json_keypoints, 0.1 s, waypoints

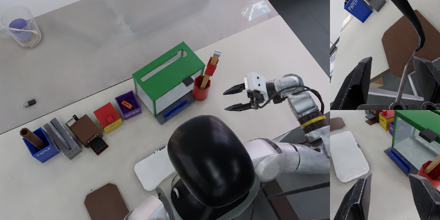R 182 -211 150, 40 79 -48, 89 -45 0, 41. L 32 233 65, 92 7 -37, -20 -74 -64, 46. Camera -51 124 968, 34 -19 -92, -49 -87 0
{"right": {"points": [134.4, -304.9, 207.3, 154.5, -196.8, 150.2, 209.2, -224.3, 150.3]}, "left": {"points": [-78.8, 224.2, 109.8, 25.5, 208.5, 43.7, 38.8, 257.2, 86.0]}}

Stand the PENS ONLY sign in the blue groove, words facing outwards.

{"right": {"points": [134.3, -304.6, 206.4, 154.1, -196.3, 149.4, 209.3, -224.1, 149.4]}, "left": {"points": [-102.3, 221.1, 86.1, 4.5, 214.0, 22.5, 19.7, 245.2, 79.2]}}
